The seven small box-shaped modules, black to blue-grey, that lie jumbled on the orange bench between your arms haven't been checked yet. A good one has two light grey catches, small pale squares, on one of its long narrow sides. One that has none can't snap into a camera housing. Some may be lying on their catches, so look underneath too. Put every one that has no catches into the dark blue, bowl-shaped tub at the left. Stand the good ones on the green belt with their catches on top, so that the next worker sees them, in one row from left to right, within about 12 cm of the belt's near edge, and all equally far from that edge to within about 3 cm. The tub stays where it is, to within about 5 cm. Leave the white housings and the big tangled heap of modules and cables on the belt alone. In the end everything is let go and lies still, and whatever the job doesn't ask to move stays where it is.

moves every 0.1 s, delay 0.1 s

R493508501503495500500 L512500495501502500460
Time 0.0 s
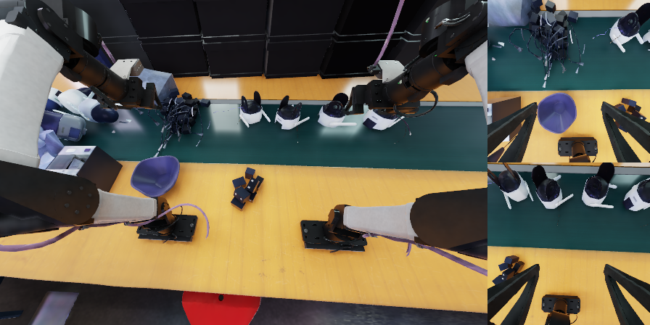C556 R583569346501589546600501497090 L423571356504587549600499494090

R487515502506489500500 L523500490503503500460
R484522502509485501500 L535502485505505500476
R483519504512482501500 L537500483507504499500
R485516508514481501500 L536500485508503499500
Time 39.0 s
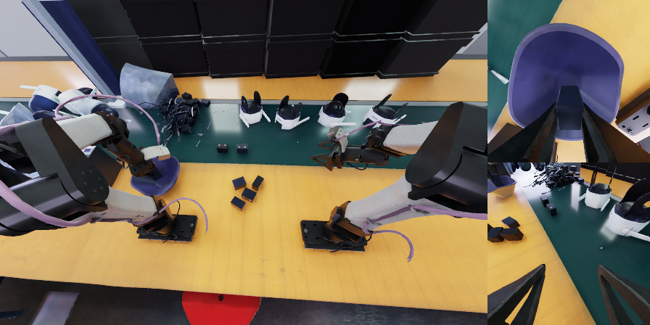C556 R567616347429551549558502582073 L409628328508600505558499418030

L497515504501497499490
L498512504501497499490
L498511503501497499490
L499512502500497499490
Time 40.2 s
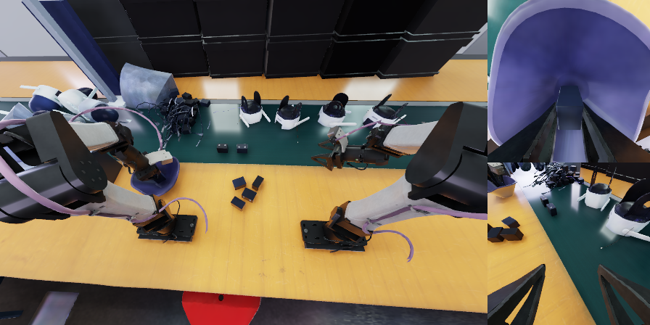C556 R567616347429551549558502582073 L407636330507600507561501420030

hold
hold
hold
hold
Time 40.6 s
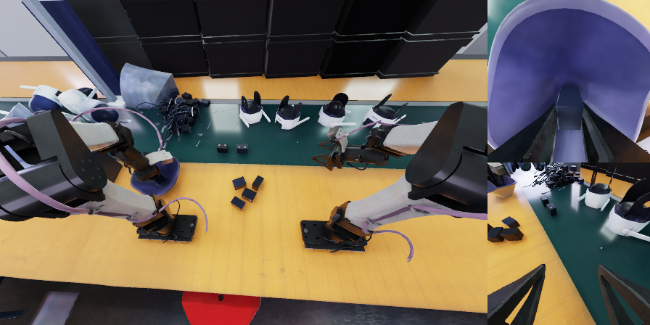C556 R567616347429551549558502582073 L408636330509599506561500421030

L500500499500500500514
L500500499500500500514
L500500499500500500511
hold
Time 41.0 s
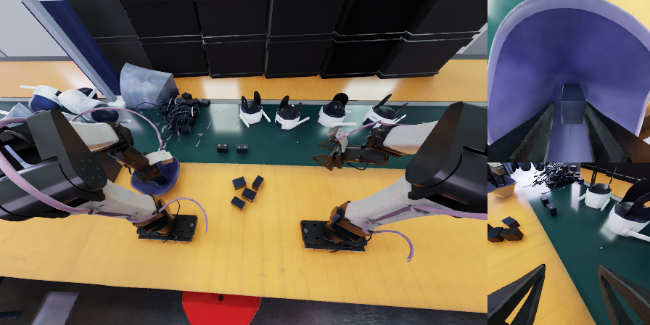C556 R567616347429551549558502582073 L408636330509599506562500421042

hold
hold
L500487500
L500474500
L511459500500502500500
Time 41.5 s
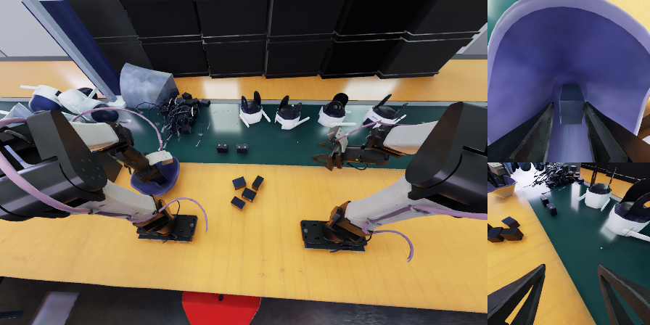C556 R567616347429551549558502582073 L408636329509599505562499421042

L521449501502503500500
L536460497501504499500
L545475492499504497500
L548488490498503496500
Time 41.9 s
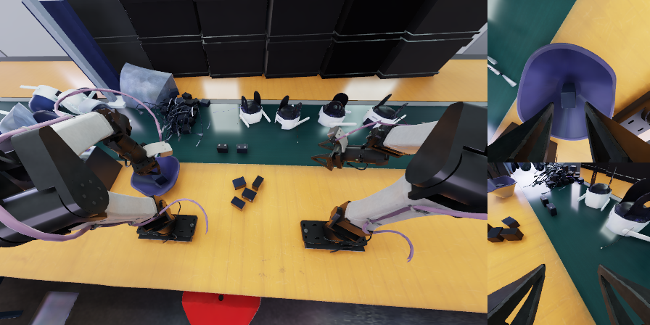C556 R567616347429551549558502582073 L414623330508599509558503418042

L547494491499502496506
L547497491499501497506
L546498493500500497500
L545499495501499497500
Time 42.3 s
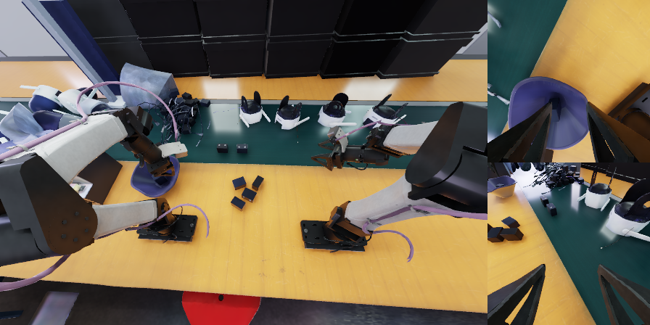C556 R567616347429551549558502582073 L430621328512599508551500414048

L544500496501499497500
L544500498502498498500
L544501501503498497500
L544502503504498497500
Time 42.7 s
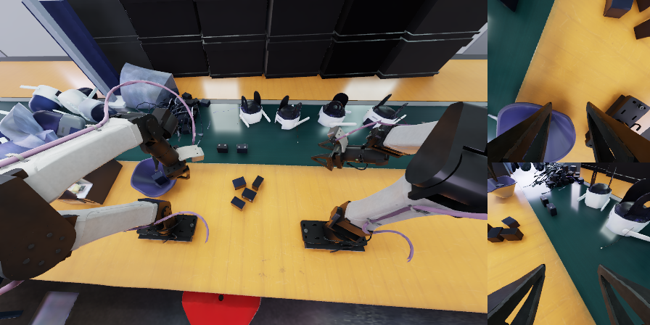C556 R567616347429551549558502582073 L445622325515599505546498411048

L544503504504498497500
L545504505504498497500
L545505506504498497500
L546505507505498497500
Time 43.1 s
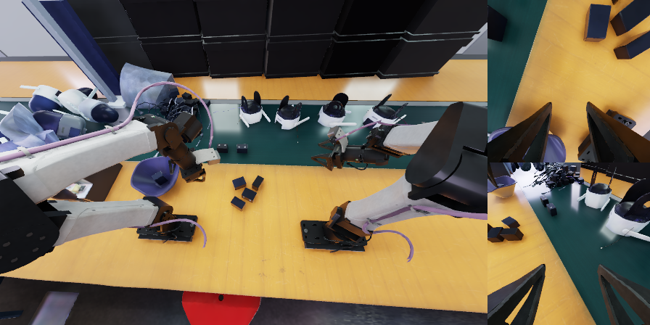C556 R567616347429551549558502582073 L459624322517598504542497409048

L546505508506499497500
L548504510507499497500
L546502512508499496500
L537498515508498496500
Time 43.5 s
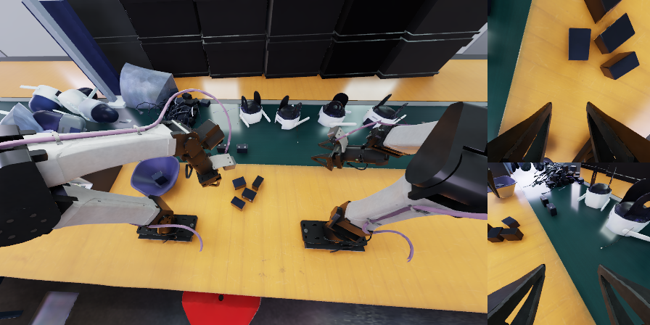C556 R567616347429551549558502582073 L472628320518598502538495408048

L533497516508498495500
L530498515508499496500
L530499513507500496500
L527498512507500496500
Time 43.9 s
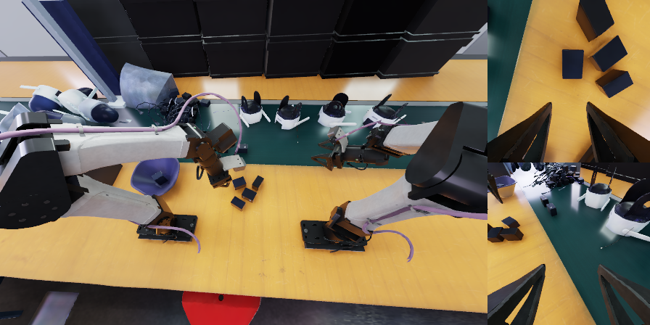C556 R567616347429551549558502582073 L480630320519598504538496408048

L524496513507500496500
L522495513507500496500
L521495512507500497500
L520496512506500497500
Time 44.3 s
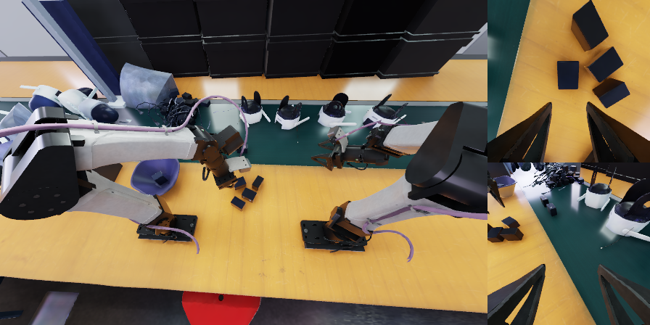C556 R567616347429551549558502582073 L484631320521598504537496407048

L519496511506500497500
L519496511506500497500
L516494511506501497500
L514493511506500497500
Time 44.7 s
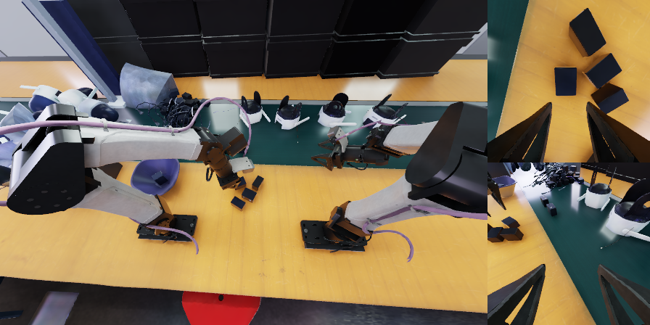C556 R567616347429551549558502582073 L487632320521598504537496407048

L511493511506500497500
L511493511506500498500
L510493511506500498500
L510493510506500498500
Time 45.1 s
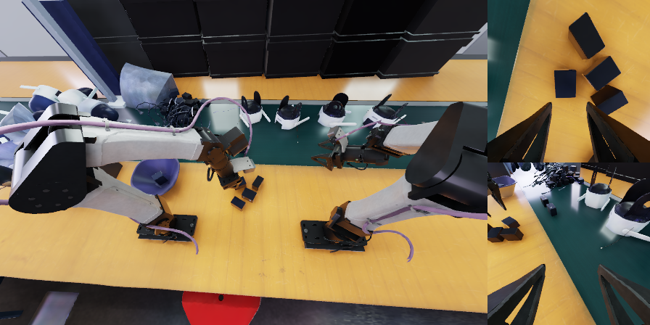C556 R567616347429551549558502582073 L488632320522598505537496407048

L509494509505500498500
L505497506503500499500
L502499503
hold
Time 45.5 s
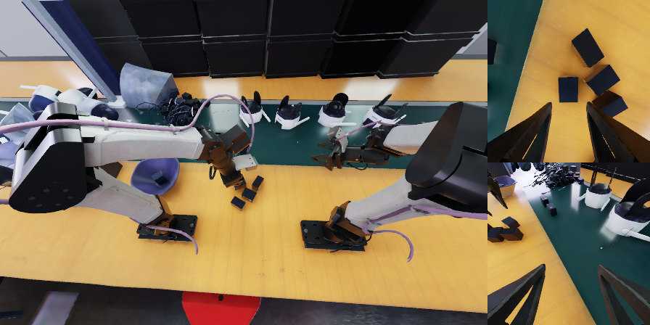C556 R567616347429551549558502582073 L490631323524597509536500407048

hold
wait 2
L501509500498500503500
L502519501497500506500
L502517501498500505500
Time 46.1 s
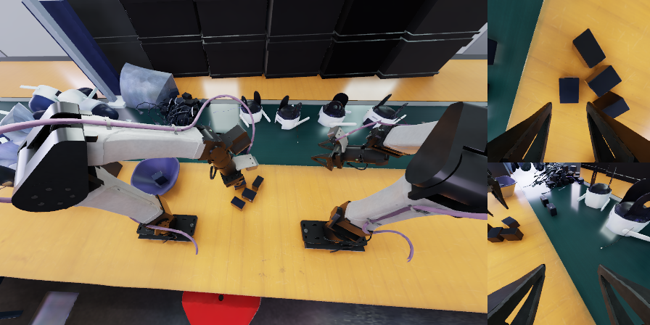C556 R567616347429551549558502582073 L490632323522597508536500407048

L501509501
hold
L500498501
hold
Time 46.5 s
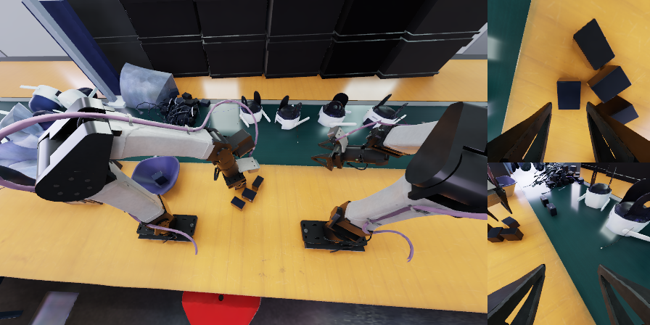C556 R567616347429551549558502582073 L491636323518598507536500407048

hold
L500504500499500502500
L499510500498500504500
L499516500498500506500
L498519499497500507500
L498518499498500506500
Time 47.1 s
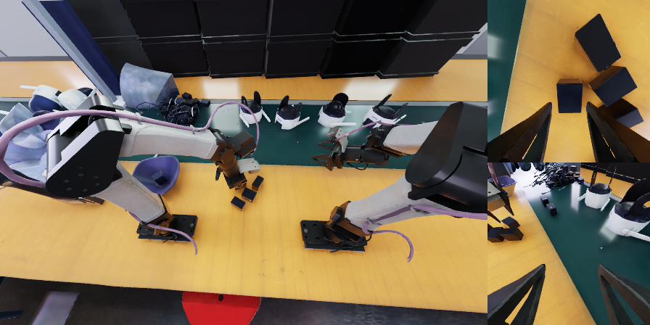C556 R567616347429551549558502582073 L490638323515599506536500407048

L500515500498500505500
L500512500499500504500
L500510500499500504500
L499507500499500503500
